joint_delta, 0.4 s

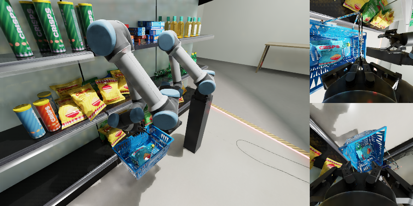R joints -154 -43 146 -203 -57 144, 200 148 537, -11 55 -82, -89 32 33, 70. L joints -148 -54 154 -161 -126 43, 151 330 550, -2 -71 -71, -2 -71 71, 6. Camera -398 804 1207, 58 -63 -51, -74 -68 0

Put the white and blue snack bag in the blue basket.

R480478514522505481501 L822642515452634721494
